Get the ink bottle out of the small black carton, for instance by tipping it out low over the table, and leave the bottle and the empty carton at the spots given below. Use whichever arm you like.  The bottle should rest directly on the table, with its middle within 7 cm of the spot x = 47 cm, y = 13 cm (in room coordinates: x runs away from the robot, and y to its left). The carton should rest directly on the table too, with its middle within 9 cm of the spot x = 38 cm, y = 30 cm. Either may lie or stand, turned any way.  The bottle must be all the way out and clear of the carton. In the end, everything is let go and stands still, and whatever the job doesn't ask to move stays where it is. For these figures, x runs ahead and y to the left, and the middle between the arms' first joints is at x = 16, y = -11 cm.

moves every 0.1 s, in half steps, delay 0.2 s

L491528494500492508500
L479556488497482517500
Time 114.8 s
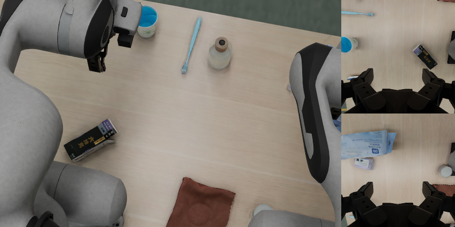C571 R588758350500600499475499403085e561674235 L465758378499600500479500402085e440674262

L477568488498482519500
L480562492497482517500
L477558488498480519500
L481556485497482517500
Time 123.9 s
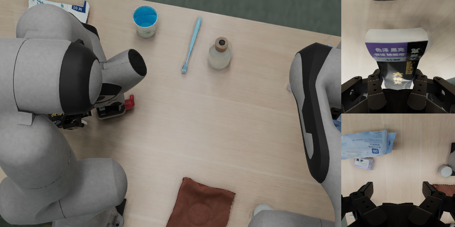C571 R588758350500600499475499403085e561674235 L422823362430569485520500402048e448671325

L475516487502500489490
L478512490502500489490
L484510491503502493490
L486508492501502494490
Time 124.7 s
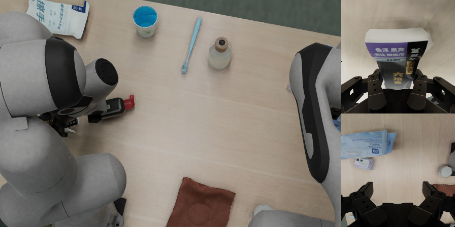C571 R588758350500600499475499403085e561674235 L414828357440579488520499402048e442670323

L498516498
L496508501
hold
hold
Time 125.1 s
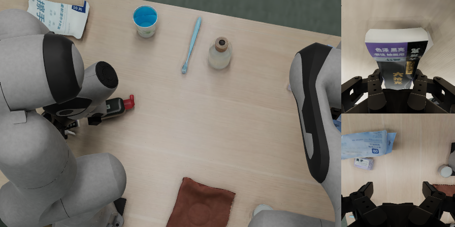C571 R588758350500600499475499403085e561674235 L414830356440579488519499402048e441671325

hold
hold
hold
hold
hold
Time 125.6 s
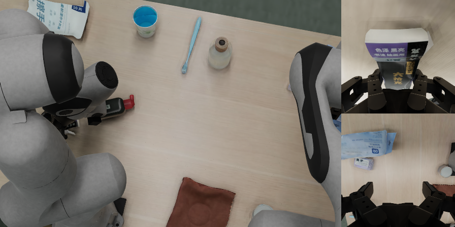C571 R588758350500600499475499403085e561674235 L413830356440579488519500402048e441671325

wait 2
L502502500500500500538
L502502500500500500538
L502502500500500500538
L500498500500500500530
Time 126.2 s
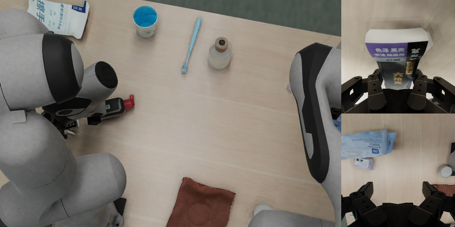C571 R588758350500600499475499403085e561674235 L413830356440579488519500402051e441671325

L502492502502500502522
L504488501500500502514
L526456507500500500506
L543426514
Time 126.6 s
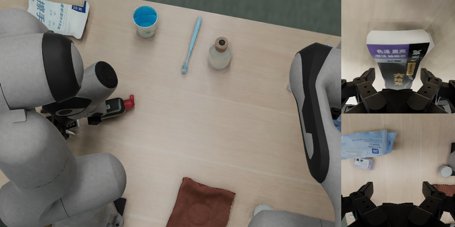C571 R588758350500600499475499403085e561674235 L414830356440579488519500402082e442671324

L545420520
L535440514
L530460517
L531452524
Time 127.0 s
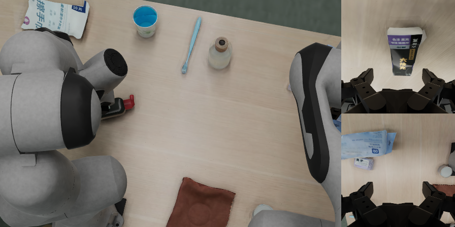C571 R588758350500600499475499403085e561674235 L420818360440579490519501402085e449667309

L521464512
L507488497
L498506492
hold
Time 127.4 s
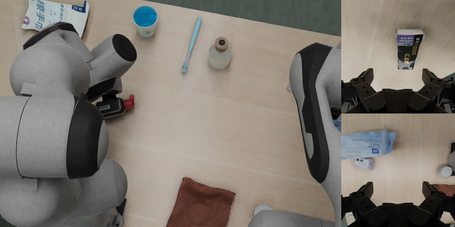C571 R588758350500600499475499403085e561674235 L425810364440579489519500402085e452666300

hold
hold
hold
hold
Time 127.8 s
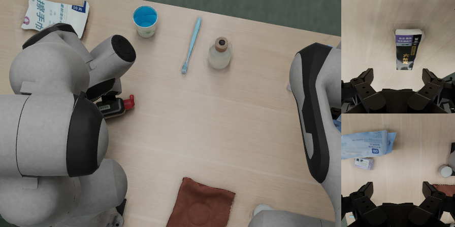C571 R588758350500600499475499403085e561674235 L425811363440579488519500402085e452666301

hold
hold
hold
hold
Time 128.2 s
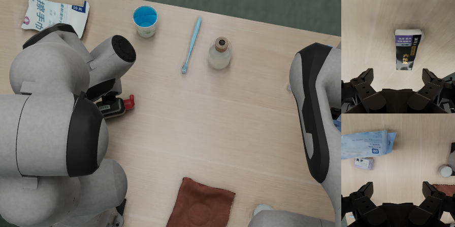C571 R588758350500600499475499403085e561674235 L425811363440579488519500402085e452666301

hold
hold
hold
hold
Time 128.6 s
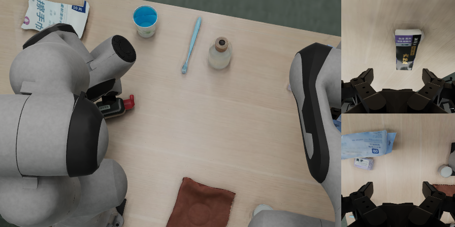C571 R588758350500600499475499403085e561674235 L425811363440579488519500402085e452666301

hold
hold
hold
hold
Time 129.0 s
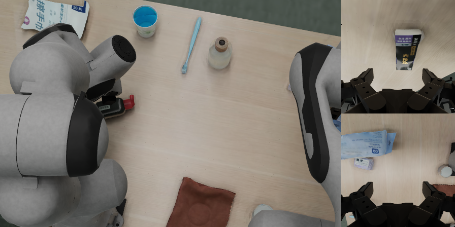C571 R588758350500600499475499403085e561674235 L425811363440579488519500402085e452666301

done
